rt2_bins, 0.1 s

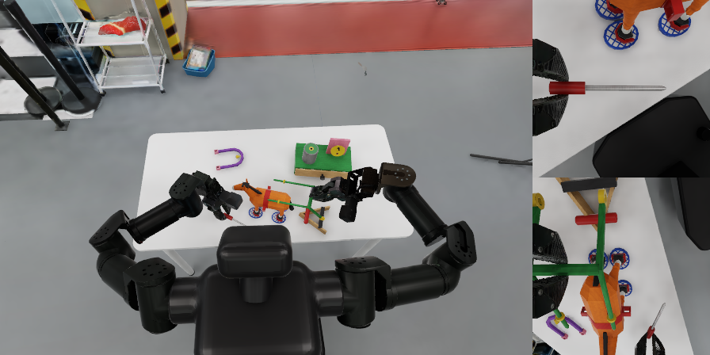R 401 -213 191, 18 59 -79, 22 76 61, 14. L 373 132 92, -10 -19 -98, -87 50 0, 16. Camera -96 -15 1280, 47 -2 -88, -3 -100 0

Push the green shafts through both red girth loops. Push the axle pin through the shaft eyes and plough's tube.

0 125 128 124 129 127 130 255 128 128 128 128 128 128 255
